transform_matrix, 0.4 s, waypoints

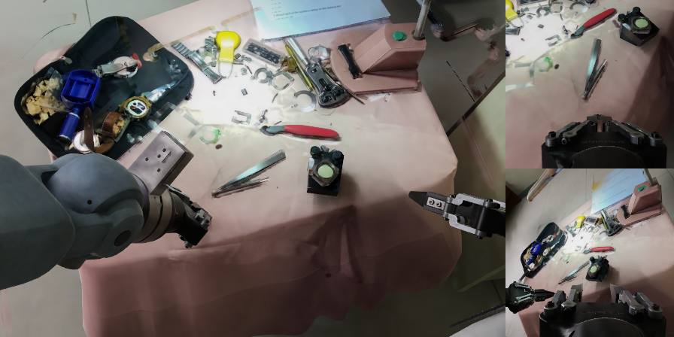R 315 -125 152, 68 39 -62, -4 -83 -56, 40. L 416 118 12, 25 -43 -87, -86 -51 0, 7. Camera 47 200 847, 45 -17 -88, -26 -96 5
right matrix: 0.727 -0.044 0.685 0.315 -0.412 -0.826 0.385 -0.125 0.549 -0.563 -0.618 0.152; gripper: 0.040
left matrix: 0.442 -0.860 0.254 0.416 -0.744 -0.510 -0.432 0.118 0.501 0.002 -0.865 0.012; gripper: 0.007

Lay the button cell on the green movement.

right matrix: 0.727 -0.044 0.686 0.315 -0.413 -0.826 0.384 -0.125 0.549 -0.562 -0.618 0.152
left matrix: 0.442 -0.860 0.255 0.416 -0.744 -0.510 -0.432 0.057 0.501 0.001 -0.865 0.063; gripper: 0.001
